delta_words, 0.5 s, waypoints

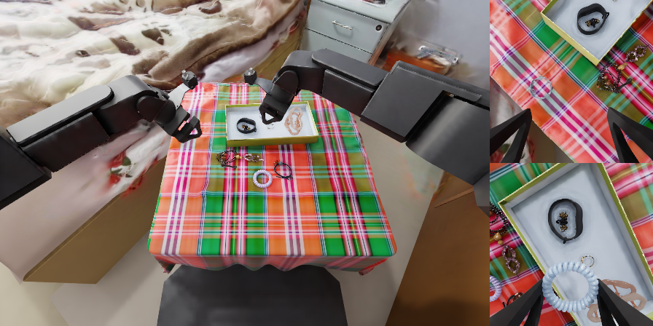R 73 477 443, -23 97 12, 43 -1 90, 54. L -150 446 377, 33 88 34, 71 1 -71, 82. Base. Camera 569, 0 86 50, 100 0 0

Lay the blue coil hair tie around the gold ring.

R right 4 down 30 away 21 tipnear 2 ccw 6 tipright 1 close 5 B500500501
